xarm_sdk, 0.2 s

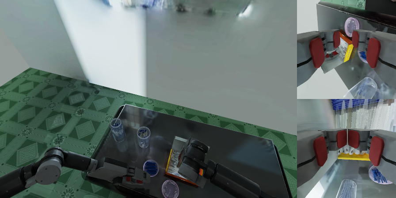R 394 -199 44, 24 -5 -97, -86 46 -23, 5. L 251 12 158, -3 -77 -64, 2 64 -77, 34. Base. Camera 81 0 927, 67 0 -74, 1 -100 1
right.set_servo_cartesian([394.1, -198.7, 44.1, -166.4, 4.1, -117.3])
right.set_gripper_position(37)
left.set_servo_cartesian([250.6, 11.8, 157.7, -129.6, -0.2, 177.8])
left.set_gripper_position(274)
base.move(0.0, 0.0, 0.0)

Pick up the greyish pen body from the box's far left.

right.set_servo_cartesian([392.7, -200.5, 44.2, -166.5, 4.1, -117.3])
right.set_gripper_position(29)
left.set_servo_cartesian([250.6, 11.8, 157.8, -129.6, -0.3, 177.8])
left.set_gripper_position(263)
base.move(0.0, 0.1, 0.0)
